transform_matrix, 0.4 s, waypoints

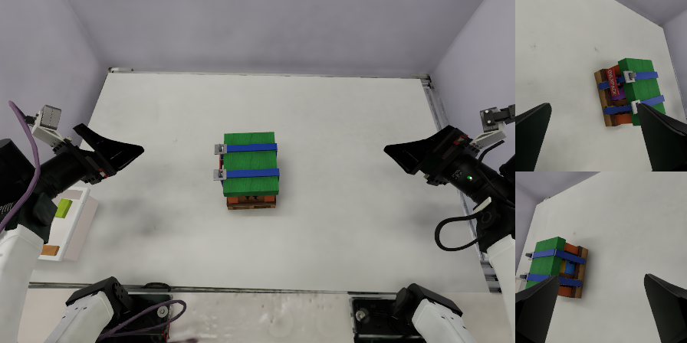R 303 -294 221, 86 43 -28, 19 -77 -61, 91. L 299 293 212, 84 -45 -30, -16 -74 65, 92. Camera 9 3 706, 45 1 -89, 2 -100 -1
right matrix: 0.482 0.189 0.856 0.303 -0.471 -0.768 0.435 -0.294 0.739 -0.612 -0.281 0.221; gripper: 0.091
left matrix: 0.520 -0.162 0.839 0.299 0.499 -0.739 -0.452 0.293 0.694 0.654 -0.303 0.212; gripper: 0.092

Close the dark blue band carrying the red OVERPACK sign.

right matrix: 0.523 0.186 0.832 0.300 -0.491 -0.732 0.473 -0.287 0.696 -0.656 -0.292 0.215; gripper: 0.092
left matrix: 0.520 -0.164 0.838 0.299 0.499 -0.739 -0.454 0.293 0.694 0.654 -0.302 0.212
